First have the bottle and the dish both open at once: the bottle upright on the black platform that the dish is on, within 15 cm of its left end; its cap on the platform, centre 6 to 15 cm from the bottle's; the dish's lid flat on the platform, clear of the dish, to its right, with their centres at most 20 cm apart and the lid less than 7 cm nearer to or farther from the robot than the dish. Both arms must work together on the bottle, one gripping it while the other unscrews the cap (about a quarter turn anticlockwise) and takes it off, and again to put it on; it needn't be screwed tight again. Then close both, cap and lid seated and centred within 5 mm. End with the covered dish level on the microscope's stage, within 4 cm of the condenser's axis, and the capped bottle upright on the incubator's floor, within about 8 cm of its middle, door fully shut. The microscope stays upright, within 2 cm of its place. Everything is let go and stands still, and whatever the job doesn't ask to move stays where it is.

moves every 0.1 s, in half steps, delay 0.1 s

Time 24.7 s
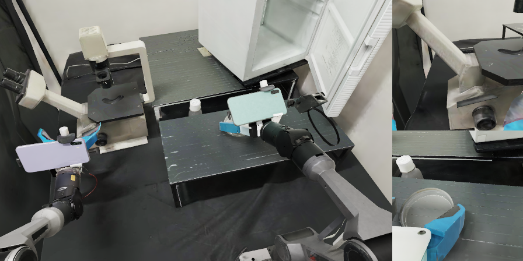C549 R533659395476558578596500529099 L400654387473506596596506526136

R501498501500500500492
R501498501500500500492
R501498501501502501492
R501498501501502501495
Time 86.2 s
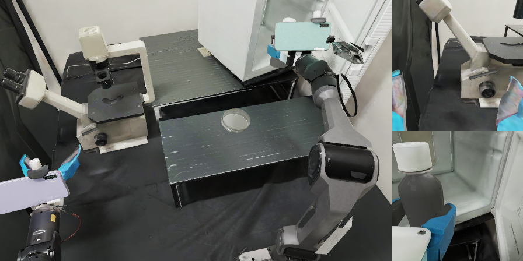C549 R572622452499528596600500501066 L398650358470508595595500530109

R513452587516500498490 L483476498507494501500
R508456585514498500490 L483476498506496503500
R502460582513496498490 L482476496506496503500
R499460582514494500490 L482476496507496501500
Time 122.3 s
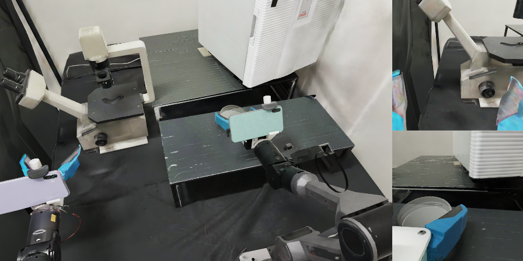C549 R530655404475519595597500526108 L398650358470508595596500530109

R499504501 L482476496507494504500
R499506504 L482480496506496503500
R499504504501500501495 L483480498506496503500
R500496503501500501495 L483480498506496500500
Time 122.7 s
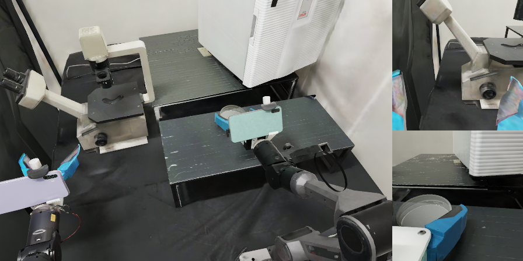C549 R530657404475520595597500526107 L398650358470507595595500530109

R499494501503500503494 L483480498506496500500
R500494500501500501494 L483480498507496501500
R500494500501500501494 L482480496506494503500
R500494500501500501494 L482480496506494503500
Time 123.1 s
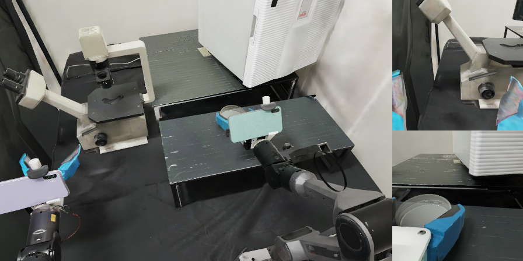C549 R530657405475520595597500526099 L398650358470507595596500530109

R500494500501500501494 L482480496506494503500
R500494500501500501494 L482480496506496503500
R500494500501500501494 L483480498506496503500
R500494500501500501495 L482480496507494501500
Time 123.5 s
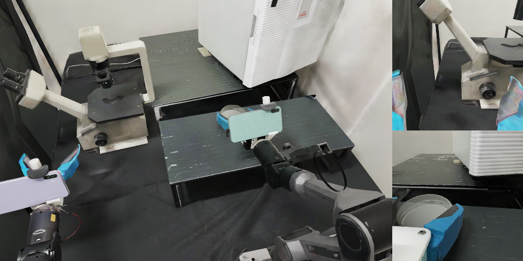C549 R530657405475520595597500526094 L398650358470507595595500530109

R500496500501500501495 L483480498507496501500
R499492501501500501507 L482480496506496503500
R499490504 L483480498507496501500
R499490504 L483480498506496503500
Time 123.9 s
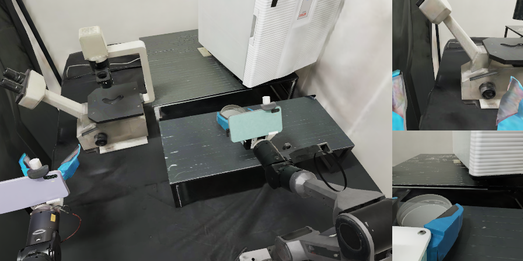C549 R530657405475520595597500526093 L398650358470507595595500530109

R500494503 L483480498506494503500
L483480498506494503500
L482480496506494503500
L482482496506496500500
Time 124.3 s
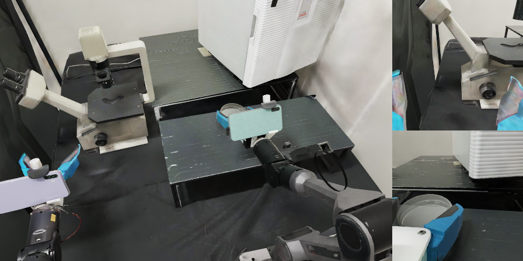C549 R530656405475519595597501526093 L398650358470507595595501530109

L483482498506496500500
L482480496506496500500
L483480498506496503500
L482480496506494503500
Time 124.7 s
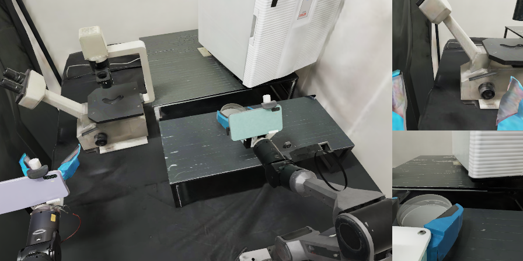C549 R530656405475520595597501526093 L398650358470507595595499530109

L482480496506494503500
L482480496506494503500
L483480498506496503500
L483480498506496503500
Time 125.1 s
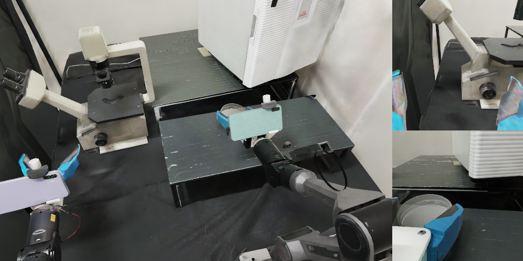C549 R530656405475520595597500526093 L398650358470507595595500530109

L483480498506496503500
R503500489 L483480498506496503500
R505500480 L483480498507496501500
R505506474 L483480498506496500500
R505516474 L483480498507494501500
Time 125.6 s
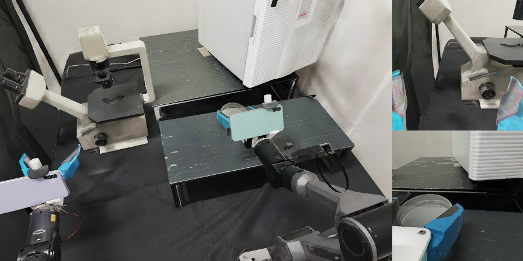C549 R530654404475518595597501526093 L398650358470507595595500530109

R506522476 L483480498506494503500
R505520480 L482480496506494503500
R502514486500500500514 L482482496506496503500
R501508493500500500509 L483482498504496501500
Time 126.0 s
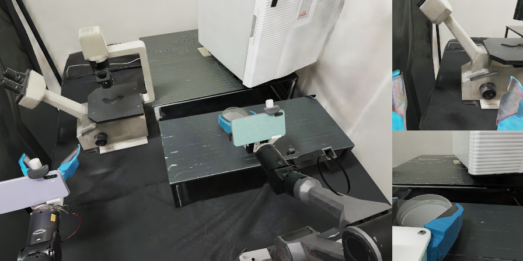C549 R531657401475520595597501526096 L398650358470507595595500530109

R501502496 L483480498506496500500
R501504496 L483482498506496500500
R500504494 L482480496507494501500
R500504494 L482478496506494503500
